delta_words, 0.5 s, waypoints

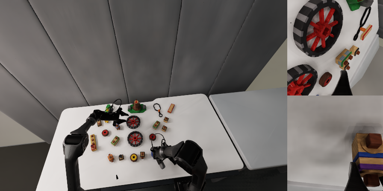R 177 951 303, 52 82 24, -42 0 91, 31. L -155 877 539, 77 58 26, 39 -75 53, 45. Camera 1007, -2 76 65, 100 3 0

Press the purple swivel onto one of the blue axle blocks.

R right 1 down 9 near 1 tipright 1 close 31 L right 0 tipaway 0 open 1
